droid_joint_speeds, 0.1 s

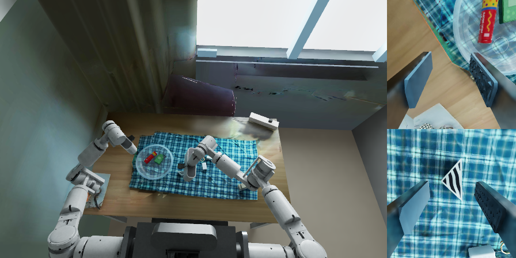R joints -26 106 27 -44 56 81 -38, 415 41 57, 1 26 -97, 100 0 1, 52. L joints -138 -73 135 -89 -45 107 -7, 512 354 133, 8 -6 -99, -63 -77 -1, 41. Camera 22 -21 1288, 49 1 -87, 4 -100 1

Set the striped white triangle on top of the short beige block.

[-0.08, 0.16, 0.02, 0.46, -0.08, -0.23, -0.40, 0.46, 0.00, 0.00, 0.00, 0.00, 0.00, 0.00, 0.00, 0.56]
